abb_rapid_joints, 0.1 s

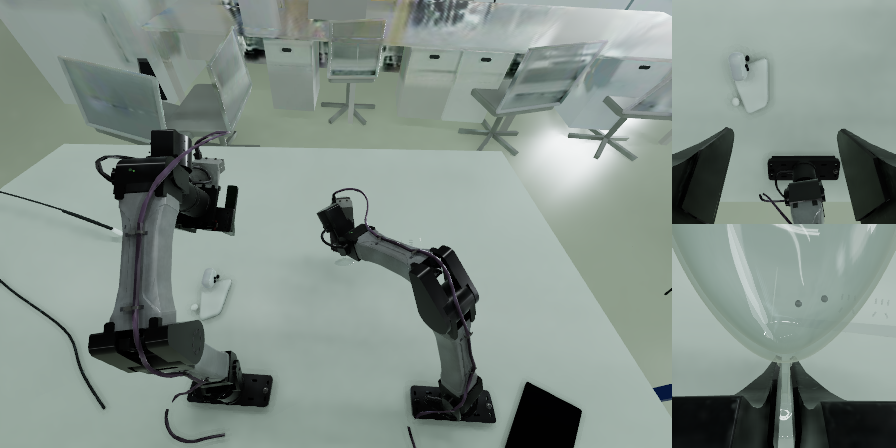R joints 42 120 89 -19 28 23, 427 16 86, 73 3 -68, 12 -99 9, 7. L joints 11 86 110 -87 5 11, 279 321 315, 47 0 -88, -2 -100 -1, 87. Camera -107 28 848, 62 1 -78, 6 -100 3
T_ROB_R: MoveAbsJ [41.5,119.8,88.5,-19.2,27.7,22.7], vmax, fine, tool0;
T_ROB_R: g_MoveTo 6.6;
T_ROB_L: MoveAbsJ [10.7,85.9,110.0,-86.6,4.9,10.9], vmax, fine, tool0;
T_ROB_L: g_MoveTo 87.0;

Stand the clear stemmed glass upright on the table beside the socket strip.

T_ROB_R: MoveAbsJ [45.1,114.4,73.4,9.5,40.8,16.7], vmax, fine, tool0;
T_ROB_R: g_MoveTo 0.0;
